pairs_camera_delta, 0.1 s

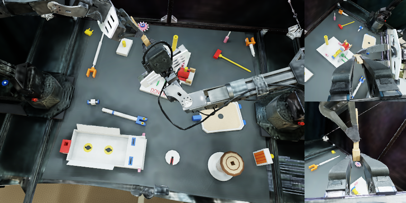R -13 -168 609, -48 -80 35, 82 -55 -14, 16. L -36 -192 579, 79 10 61, 37 71 -60, 7. Camera 802, 1 -38 -93

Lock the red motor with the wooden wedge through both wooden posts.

R: position x=+0 y=+0 z=+0 rotation rx=+0.0 ry=+0.0 rz=+0.1 grip=+12 | L: position x=-1 y=+0 z=-1 rotation rx=+0.2 ry=+0.0 rz=+0.1 grip=-7
